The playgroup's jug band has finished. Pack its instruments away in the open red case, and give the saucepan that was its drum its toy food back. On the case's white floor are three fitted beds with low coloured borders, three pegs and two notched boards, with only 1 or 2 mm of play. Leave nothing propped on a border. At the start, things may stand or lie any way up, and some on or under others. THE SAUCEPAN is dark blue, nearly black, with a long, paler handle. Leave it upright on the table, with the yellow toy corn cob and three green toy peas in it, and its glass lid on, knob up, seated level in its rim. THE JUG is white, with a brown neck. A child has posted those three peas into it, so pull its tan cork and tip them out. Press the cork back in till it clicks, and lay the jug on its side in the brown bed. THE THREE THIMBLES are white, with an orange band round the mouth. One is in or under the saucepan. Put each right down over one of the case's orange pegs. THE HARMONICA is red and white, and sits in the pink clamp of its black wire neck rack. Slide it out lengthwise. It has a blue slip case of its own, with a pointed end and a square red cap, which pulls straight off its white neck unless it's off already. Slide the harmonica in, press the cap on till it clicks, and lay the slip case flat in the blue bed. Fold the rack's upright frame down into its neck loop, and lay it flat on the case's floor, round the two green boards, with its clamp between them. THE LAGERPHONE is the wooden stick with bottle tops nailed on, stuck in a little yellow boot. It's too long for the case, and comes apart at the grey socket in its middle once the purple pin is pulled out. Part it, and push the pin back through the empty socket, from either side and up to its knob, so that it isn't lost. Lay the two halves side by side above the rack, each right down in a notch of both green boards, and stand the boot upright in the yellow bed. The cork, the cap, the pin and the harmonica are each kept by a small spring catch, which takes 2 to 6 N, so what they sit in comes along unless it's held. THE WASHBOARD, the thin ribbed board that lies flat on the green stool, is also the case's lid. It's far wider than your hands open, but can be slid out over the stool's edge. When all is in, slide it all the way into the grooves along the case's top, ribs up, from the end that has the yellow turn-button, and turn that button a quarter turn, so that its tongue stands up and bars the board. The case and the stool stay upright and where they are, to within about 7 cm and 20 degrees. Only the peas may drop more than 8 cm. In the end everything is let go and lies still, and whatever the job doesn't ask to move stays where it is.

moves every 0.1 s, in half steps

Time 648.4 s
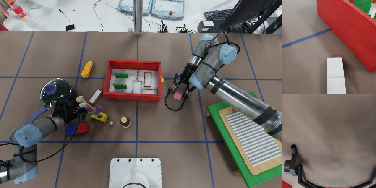C569 R559682323465567434588500453050 L425687307535571561587500450041

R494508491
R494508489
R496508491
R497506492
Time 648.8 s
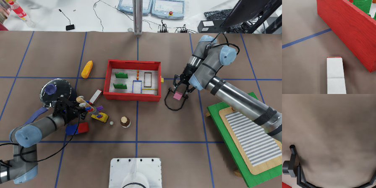C569 R559683322465567434588500453050 L425687307535571561587500450041

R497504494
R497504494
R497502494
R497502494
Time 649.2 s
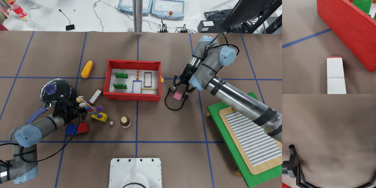C569 R559683322465567434588500453050 L425687307535571561587500450041

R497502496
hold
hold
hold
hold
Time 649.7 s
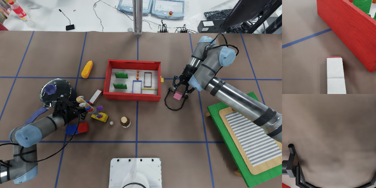C569 R558684321465567434589500453050 L425687307535571561587500450041

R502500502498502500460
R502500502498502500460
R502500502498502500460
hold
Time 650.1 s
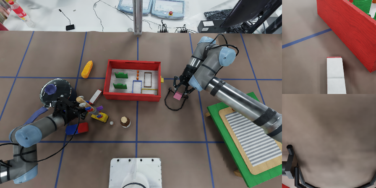C569 R559684321465566434588500453041 L425687307535571561587500450041

R501498504500500500460
R501498504500500500460
R501498504502500500460
hold
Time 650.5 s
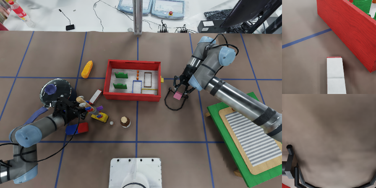C569 R559684322465566434588500453041 L425687307535571561587500450041

hold
hold
hold
hold
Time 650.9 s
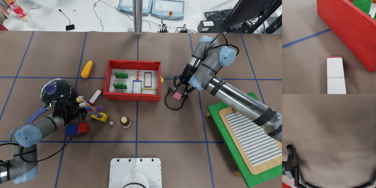C569 R558683322465566434588500453041 L425687307535571561587500450041

R499506494511500494490
R496510491524500488490
R494516487535500482490
R491520483542500476490
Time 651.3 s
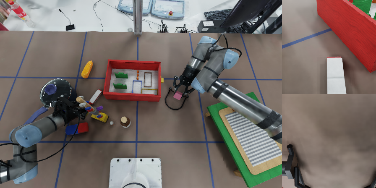C569 R559684321468573440588500453041 L425687307535571561587500450041

R489522484548500475490
R489522486548500475490
R490518490539500481490
R490516492537500481490
